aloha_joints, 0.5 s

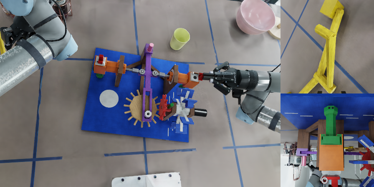R joints 39 -68 62 42 113 -158, 455 -220 173, 17 97 -19, -99 17 -2, 10. L joints -53 -132 -69 -63 -108 -67, 600 471 97, -27 54 -80, 51 -62 -60, 34. Camera 152 199 850, 32 -22 -92, -8 -98 20
[-0.920, -2.305, -1.206, -1.104, -1.892, -1.168, 0.39, 0.684, -1.190, 1.078, 0.728, 1.969, -2.751, 0.11]

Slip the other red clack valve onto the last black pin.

[-0.920, -2.305, -1.206, -1.104, -1.892, -1.168, 0.39, 0.677, -1.182, 1.080, 0.717, 1.960, -2.751, 0.00]
